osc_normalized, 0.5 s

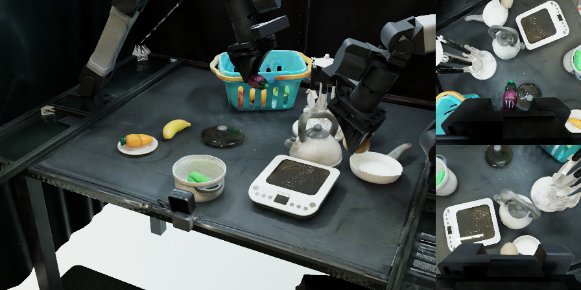R -52 -286 93, 12 38 -91, 95 -30 0, 36. L 72 18 156, -5 -37 -93, -91 41 -11, 21. Camera -1070 -435 656, 79 37 -49, 42 -91 -1

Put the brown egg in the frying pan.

[0.132, -0.130, -0.097, 0.003, 0.003, -0.065, 1.00, -0.250, -0.074, -0.227, 0.019, 0.013, 0.073, 1.00]
